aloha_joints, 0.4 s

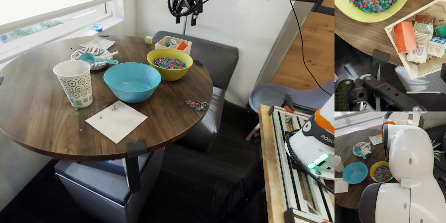R joints -11 20 -17 -93 6 102 91, 551 -262 147, -16 11 -98, 84 -51 -19, 89. Camera 372 517 365, 19 -72 -67, -93 -34 10
[-0.192, 0.351, -0.301, -1.615, 0.107, 1.778, 1.584, 1.00]

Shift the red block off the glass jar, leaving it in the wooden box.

[-0.249, 0.545, -0.290, -1.392, 0.180, 1.588, 1.528, 0.55]
